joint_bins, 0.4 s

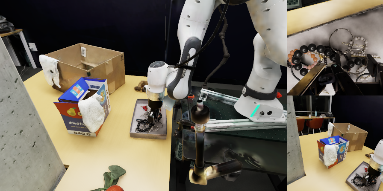R joints 9 37 1 -133 -3 171 23, 484 91 47, 0 1 -100, 19 98 1, 47. Camera 404 752 683, 17 -80 -57, -98 -21 0

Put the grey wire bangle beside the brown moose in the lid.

129 128 127 128 128 129 129 178
